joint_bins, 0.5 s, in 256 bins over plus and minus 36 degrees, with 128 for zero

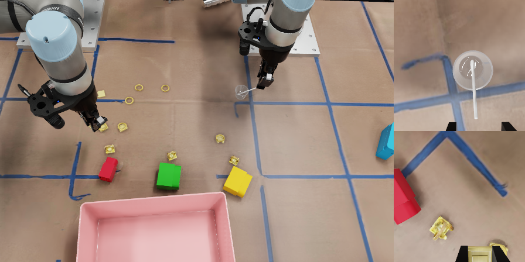R joints 96 -82 122 -131 -90 49, 446 -196 88, 0 1 -100, -69 -73 0, 21. L joints -86 -74 -145 -52 89 105, 294 256 84, 0 -3 -100, -98 18 0, 36. Camera 866 16 804, -49 6 -87, 2 100 6

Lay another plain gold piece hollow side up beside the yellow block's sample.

179 174 74 137 127 117 32 128 128 128 128 128 128 106
